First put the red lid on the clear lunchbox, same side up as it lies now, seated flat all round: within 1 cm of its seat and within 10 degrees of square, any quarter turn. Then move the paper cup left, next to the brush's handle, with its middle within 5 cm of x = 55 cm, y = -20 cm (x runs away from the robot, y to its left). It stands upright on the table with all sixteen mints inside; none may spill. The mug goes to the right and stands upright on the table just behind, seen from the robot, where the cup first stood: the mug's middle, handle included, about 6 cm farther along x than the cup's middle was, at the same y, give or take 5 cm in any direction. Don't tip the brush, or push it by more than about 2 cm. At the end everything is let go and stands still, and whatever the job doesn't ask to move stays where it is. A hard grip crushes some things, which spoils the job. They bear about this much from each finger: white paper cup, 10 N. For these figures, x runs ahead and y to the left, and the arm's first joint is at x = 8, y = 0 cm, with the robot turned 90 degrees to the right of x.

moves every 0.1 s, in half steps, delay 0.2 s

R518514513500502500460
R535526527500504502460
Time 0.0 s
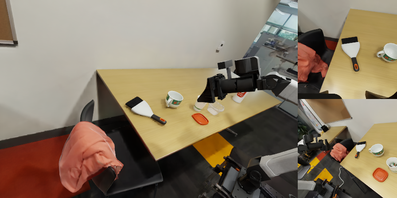C534 R588580392445563554569499572073

R554546536500504500465
R566572534495504495486
R563580529493500493506
R561580529493498495500
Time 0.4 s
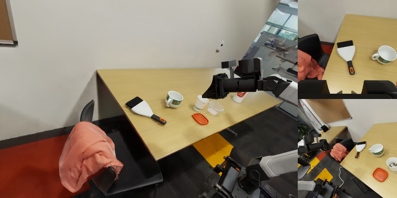C534 R593580398445559559573499569022

R561576527495498497500
R563574527
R542560510495496497500
R540560510493496497500
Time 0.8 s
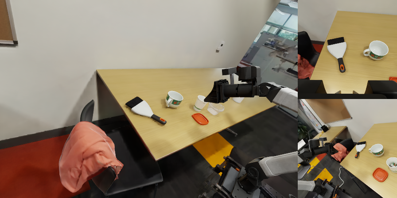C534 R603589406448559562576499565023

R545566517494496499500
R561578527493500497500
R542574512489498496500
R540580510487496496500
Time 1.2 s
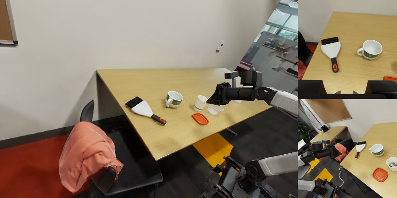C534 R611593411448556564577498564023

R545580517490496498500
R559590525490500500500
R540582508488498498500
R539580506488498498500
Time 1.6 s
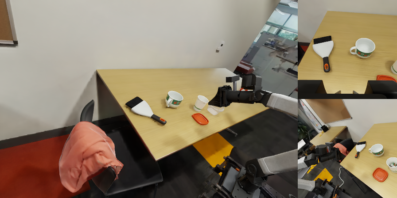C534 R618599418450555566578497562023

R543578514490498500500
R558586523490502500500
R541582504486500500500
R539580502486498500500
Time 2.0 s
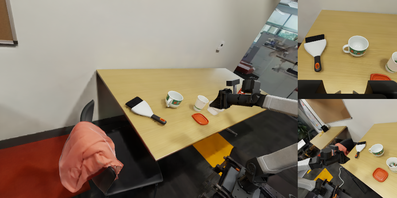C534 R626605424451555568580496560023

R542578510490498502500
R558586521490500502500
R541576504488500500500
R537572504490500502500
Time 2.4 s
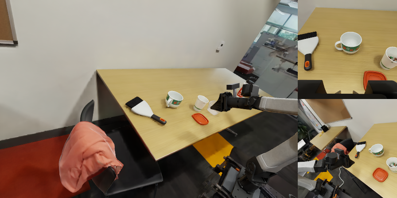C534 R634612429453555569581497558023

R541566514494500503500
R556580522490502503500
R542570508488500502500
R539556516494500501500
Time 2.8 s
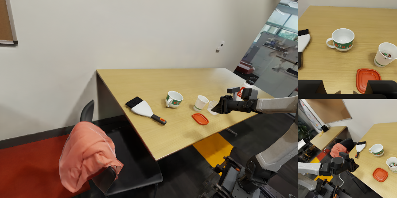C534 R641620434454555570583497556023

R543544532
R557554542500502502500
R542548524
R540550522496502503500
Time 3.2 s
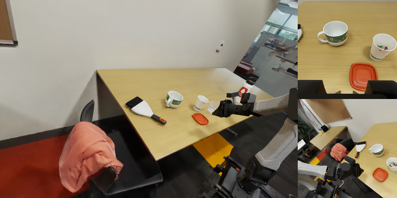C534 R648627438455556570584499555023

R543548530500500502500
R559558540500504502500
R543552520
R539552518
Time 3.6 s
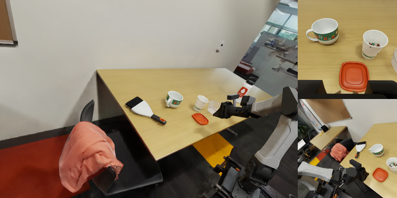C534 R656633445457555572585499553023

R536548523499500504500
R542548526
R541550516496502503500
R528542508
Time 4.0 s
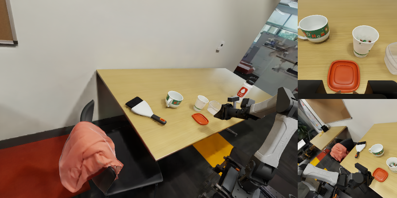C534 R663639450458554573586499551023

R521536507496500503500
R519534507
R519536505
R518536501
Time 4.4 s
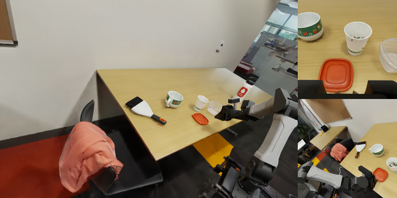C534 R667642453459554573587499550023

R516536500496502503500
R516534500
R516536500
R514534498494502503500
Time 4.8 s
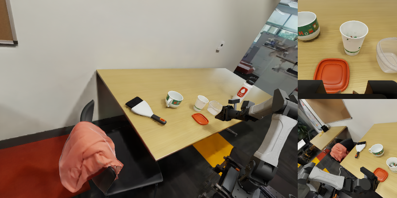C534 R669644455459553574587499549023

R511530494494500503500
R507526493
R507526491
R504528489494500503500
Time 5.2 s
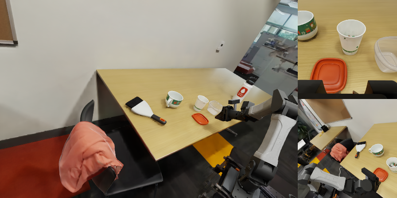C534 R671645456459553574587498549023

R504530487494500503500
R504526489494500503500
R501516492
R499506496
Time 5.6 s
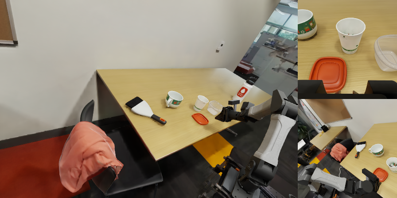C534 R671647456459554574587500549023

hold
hold
hold
R487508518
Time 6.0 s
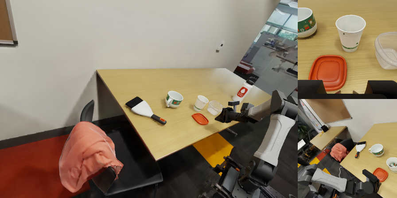C534 R672648455459554573587500549023

R474514538500500502500
R463518562
R451518576502500502500
R451514578
R460516567504502501500
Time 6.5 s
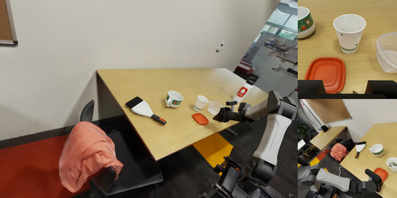C534 R670651460458553573587501550023

R472518553
R478518538500506502500
R481520521
R484518513
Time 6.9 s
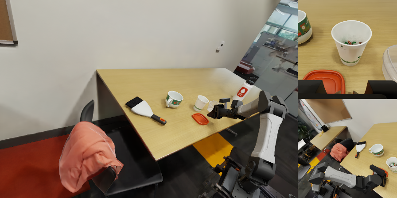C534 R664654470456551574586500551023

R487518506
R486516504
R488516500
R489518496
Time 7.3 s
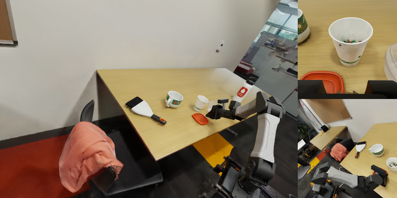C534 R664657471457551574586500550023

R489522494
R490528489
R490528487494504501500
R490524485494504501500
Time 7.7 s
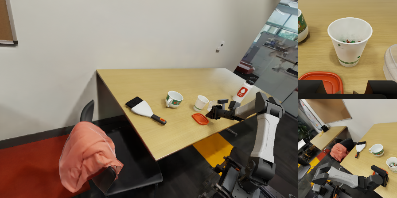C534 R664658472457550575587499550023

R490522485494504501500
R488520486494504501500
R488522486492504503500
R488520486492504503500
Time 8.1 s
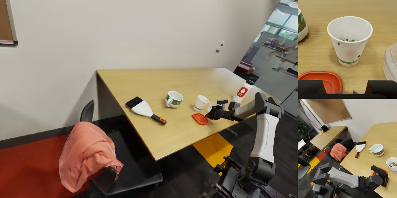C534 R664658472457549576587498550023

R488518488494502501500
R488516490
R490516489
R490514489
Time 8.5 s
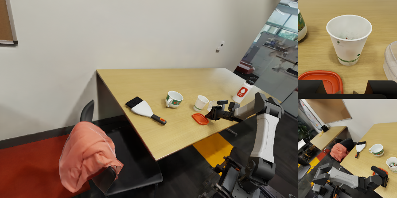C534 R664659472458549576587499549023

R488514490
R488514490
R488514490
R488514490494498501500
R490514489
R490514489
R490514489
R490512489
R490514489
R490514489494498501477
R490512489494498501477
R499512492496500499490
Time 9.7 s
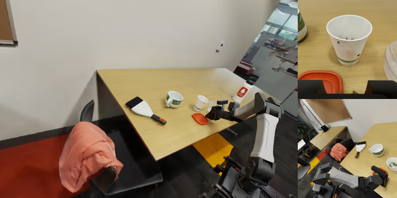C534 R663659472458549576587500549016

R511512492
R509512493
R509512493
R511488490
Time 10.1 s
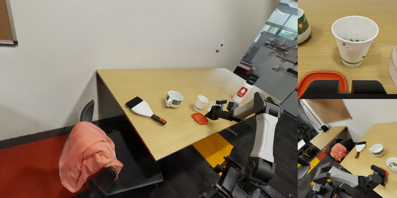C534 R661659472456549575586500550000

R512464488
R515426479498506498500
R518392475504508497500
R521352477512508498500
R521354507522506497500
